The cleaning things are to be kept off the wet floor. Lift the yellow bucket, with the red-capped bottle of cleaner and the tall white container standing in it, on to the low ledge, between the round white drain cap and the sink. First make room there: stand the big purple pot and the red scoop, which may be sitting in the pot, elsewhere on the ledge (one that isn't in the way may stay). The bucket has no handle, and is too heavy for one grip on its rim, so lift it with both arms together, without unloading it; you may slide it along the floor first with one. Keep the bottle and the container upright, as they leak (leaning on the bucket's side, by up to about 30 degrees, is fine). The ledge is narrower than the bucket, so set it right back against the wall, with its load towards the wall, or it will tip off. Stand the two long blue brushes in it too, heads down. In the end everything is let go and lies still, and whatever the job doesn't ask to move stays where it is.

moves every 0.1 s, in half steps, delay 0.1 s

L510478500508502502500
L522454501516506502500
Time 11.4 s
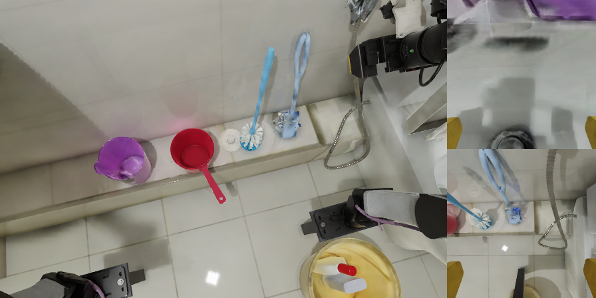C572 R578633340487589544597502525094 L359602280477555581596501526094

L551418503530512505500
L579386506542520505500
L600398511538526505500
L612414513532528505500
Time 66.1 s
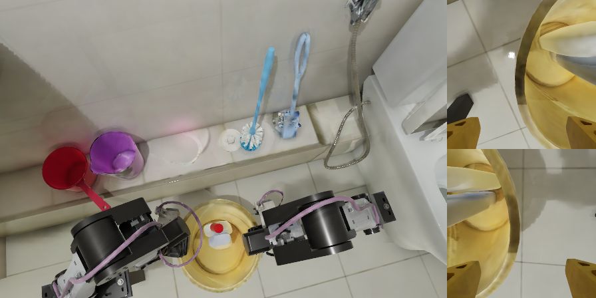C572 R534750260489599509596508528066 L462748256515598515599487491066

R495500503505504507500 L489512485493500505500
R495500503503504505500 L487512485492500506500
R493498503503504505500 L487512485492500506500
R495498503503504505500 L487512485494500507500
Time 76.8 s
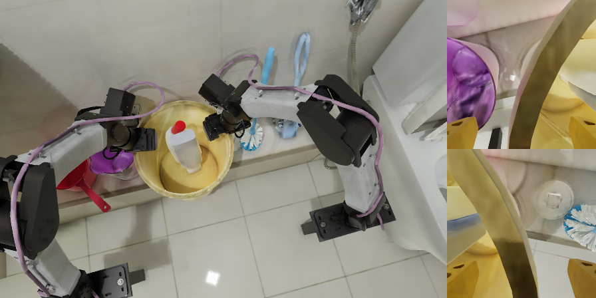C572 R500715334481598510590513542070 L439711322507598520600492504070

R497500505 L495506485492496500500
R497500505 L495508485492496500500
R499500506 L495506485492494500500
R499500506 L497506485492494500500
R499500504 L495508485492494500500
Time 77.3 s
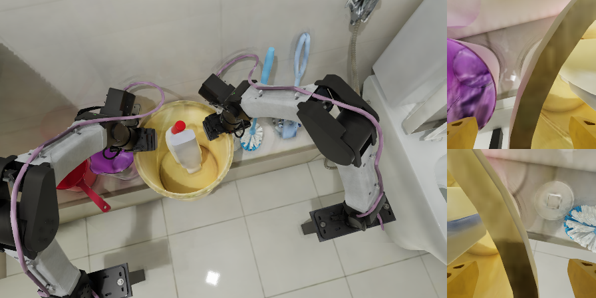C572 R500715334481598510590513542070 L439711322507598520600492504070

L495506485492494500500
L495508485492494500500
L495506485492494500500
L495506485492494500500
L495508485492494500500
L495508485492494500500
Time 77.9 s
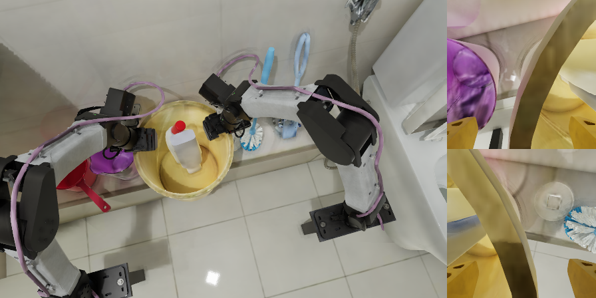C572 R500716334481598511590513542070 L439711322507598521600492504070

L495508485492494500500
L495508485492494500500
L495508485492494500500
L495506485492496500500
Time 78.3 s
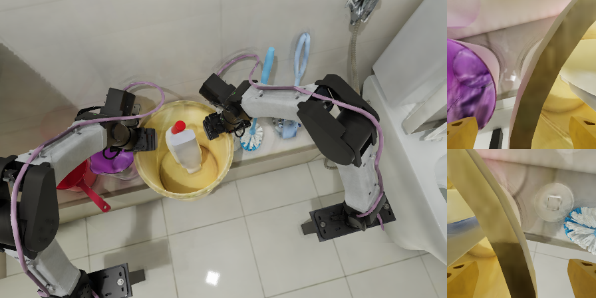C572 R500716335481597511590513542070 L439711322507598520600492504070

L497504485492496500500
L499502487494496501500
L500502490
L500502492
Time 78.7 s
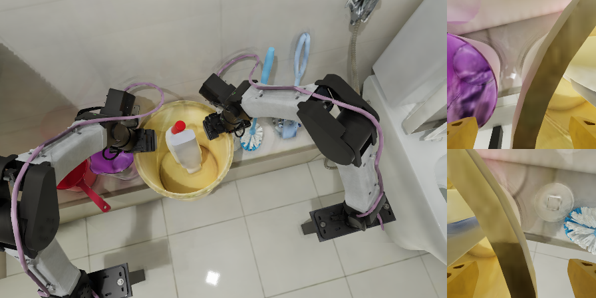C572 R500716335481597511590513542070 L439712321507598519600492505070

L500502492
R505474497 L499478487
R510450494 L498454483
R523406491506504501491 L493414468500498500500
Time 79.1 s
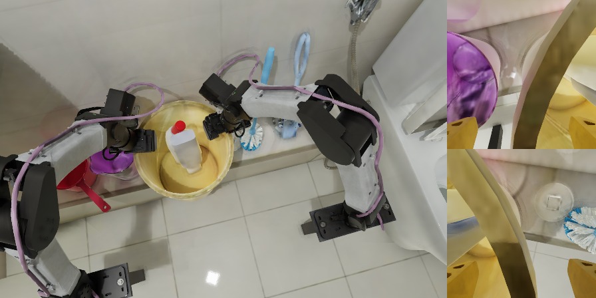C572 R501715334481598510590513542070 L438712319506598516600493505070

R531364491514506503491 L493374459
R533368497523510505494 L492376443514500501500
R534396502528514502500 L493410423514502503500
R537436500529516498500 L492454402511502507500
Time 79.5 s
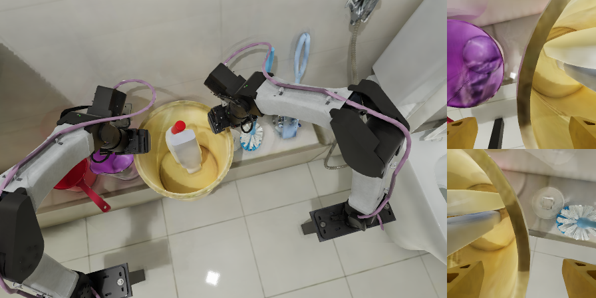C572 R504696334477595520591513540061 L436696313506597522600492505070

R531468501519514496500 L496478427505502505500
R522466503525514499500 L500476438511502505500
R514452509532514505500 L501470443518502502500
R514442511537516508500 L500468426522502503500
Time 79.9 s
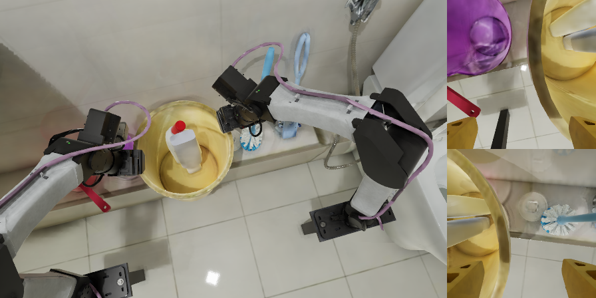C572 R511695334483594529593506536061 L435696299503597522600496503070

R505444513533514510500 L503468449520502502500
R504444517533516510500 L502468455520502502500
R508446518535516510500 L499474449520500502500
R515444514537518508500 L497478423520502504500
